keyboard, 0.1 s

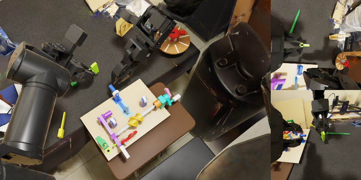R -65 682 354, -55 70 -44, 56 71 42, 22. L -169 718 409, 32 87 38, 76 1 -66, 18. Camera 787, 0 91 42, 100 0 0

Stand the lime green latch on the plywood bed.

L> a4 r5 s11 x18
